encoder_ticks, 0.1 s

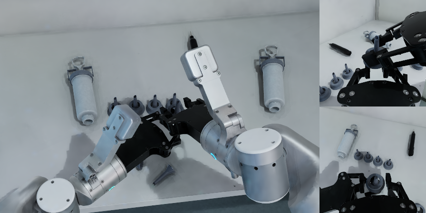R joints 46 22 -52 -99 73 46 -43, 571 -4 164, 77 35 -53, 41 -91 0, 40. L joints -39 34 60 -79 -49 -8 -14, 571 3 130, 63 -77 -3, -77 -63 0, 20. Camera 110 57 802, 59 -4 -81, -6 -100 0
2570,2300,1461,920,2873,2572,1557,40,1609,2432,2725,1147,1496,1951,1891,20

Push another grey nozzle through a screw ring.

2575,2298,1466,920,2879,2579,1553,38,1609,2432,2725,1147,1496,1951,1891,0
